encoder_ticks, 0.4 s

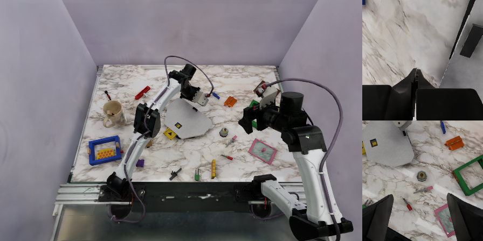R joints 8 51 71 -55 -17 -12, 232 -225 290, 72 40 -56, 49 -87 0, 82. L joints -31 153 149 -65 21 90, 498 -21 47, 11 -49 -87, -80 47 -37, 0. Camera -162 46 951, 50 -1 -87, -1 -100 1
2135,2627,2851,1423,1850,1912,82,1701,3790,3749,1313,2291,3068,0

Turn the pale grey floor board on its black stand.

2135,2627,2851,1423,1850,1912,82,1701,3799,3755,1310,2296,3072,0
